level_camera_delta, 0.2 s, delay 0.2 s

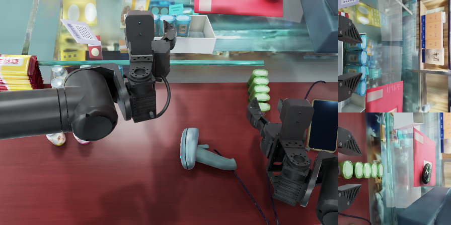R 258 753 322, 4 58 81, 100 0 -5, 55. L -26 652 471, -1 49 87, 100 0 2, 56. Camera 868, 2 93 37, 100 -2 0

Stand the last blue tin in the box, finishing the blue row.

R500500500500500500501 L451525468506499501501
